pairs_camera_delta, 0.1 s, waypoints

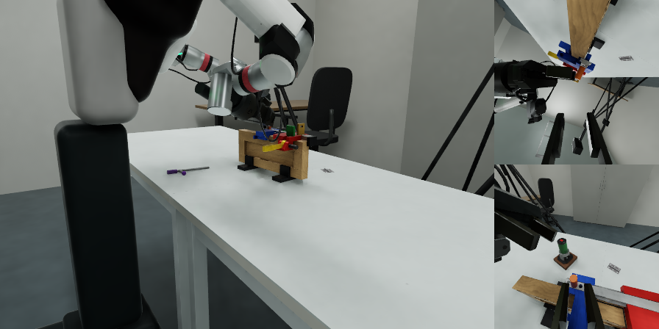R 63 -139 1192, 56 7 82, 80 18 -57, 21. L 60 -217 1254, 37 70 -61, 65 28 71, 27. Camera 328, 0 -97 -25

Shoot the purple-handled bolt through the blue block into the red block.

R: position x=+3 y=+3 z=-41 rotation rx=-3.9 ry=-0.3 rz=+3.5 grip=+1 | L: position x=-31 y=+16 z=-4 rotation rx=+6.8 ry=+10.5 rz=-1.0 grip=-1
